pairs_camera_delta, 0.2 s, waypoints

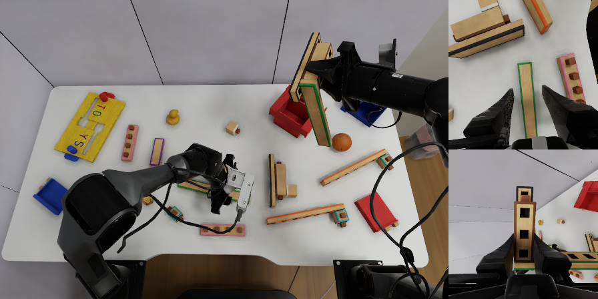R 180 -151 564, -69 -37 62, 42 50 76, 31. L 19 121 825, 29 45 85, -25 89 -38, 55. Camera 854, -4 -40 -92

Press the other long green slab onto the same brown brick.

R: position x=+0 y=+0 z=+0 rotation rx=+0.0 ry=-0.2 rz=+0.4 grip=-31 | L: position x=+4 y=+12 z=+20 rotation rx=+0.3 ry=+0.1 rz=+0.9 grip=+1
